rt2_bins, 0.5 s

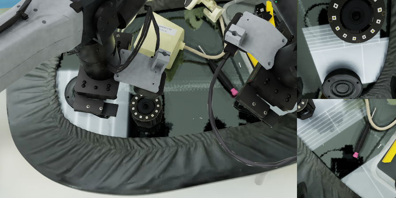R 245 -145 127, 24 33 -91, 81 -59 0, 98. L 278 91 75, -2 1 -100, -97 23 2, 97. Camera -2 0 700, 37 4 -93, -7 -100 -7

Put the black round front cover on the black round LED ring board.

0 128 128 128 128 128 128 0 138 150 126 128 129 128 0
